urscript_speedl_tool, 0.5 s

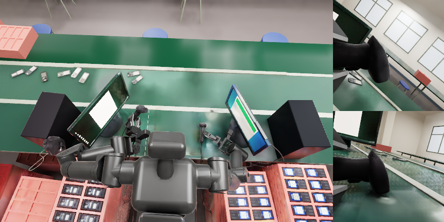R 302 1390 520, -77 16 62, 28 96 9, 54. L -199 1094 515, -2 9 100, 64 76 -6, 44. Camera 1441, 0 89 46, 100 0 0

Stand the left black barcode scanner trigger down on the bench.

speedl(in_tool([0.011, -0.131, -0.097, -0.25, 0.03, -0.17]), a=5) # right
rq_move(125) # right
speedl(in_tool([-0.127, 0.214, 0.060, 0.29, -0.60, 0.40]), a=5) # left
rq_move(206) # left
